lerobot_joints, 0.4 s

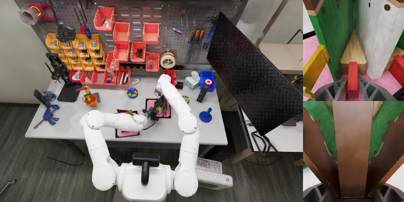R joints 23 -82 -28 -45 8 -39 73, 632 -97 129, 29 -8 -95, 29 96 1, 33. L joints 152 65 -131 -111 -127 -9 28, 534 -29 29, 67 -42 -61, -53 -85 0, 10. Camera -113 -34 1198, 54 3 -84, 7 -100 1
{"right_j1.pos": 22.8, "right_j2.pos": -82.4, "right_j3.pos": -28.2, "right_j4.pos": -45.3, "right_j5.pos": 7.8, "right_j6.pos": -39.0, "right_j7.pos": 72.9, "right_grip.pos": 42, "left_j1.pos": 151.5, "left_j2.pos": 65.1, "left_j3.pos": -131.0, "left_j4.pos": -111.0, "left_j5.pos": -127.0, "left_j6.pos": -9.0, "left_j7.pos": 28.0, "left_grip.pos": 12}

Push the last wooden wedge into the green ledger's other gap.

{"right_j1.pos": 22.8, "right_j2.pos": -82.4, "right_j3.pos": -28.2, "right_j4.pos": -45.3, "right_j5.pos": 7.8, "right_j6.pos": -39.0, "right_j7.pos": 72.9, "right_grip.pos": 0, "left_j1.pos": 151.9, "left_j2.pos": 65.4, "left_j3.pos": -131.1, "left_j4.pos": -110.4, "left_j5.pos": -127.3, "left_j6.pos": -8.2, "left_j7.pos": 27.4, "left_grip.pos": 28}
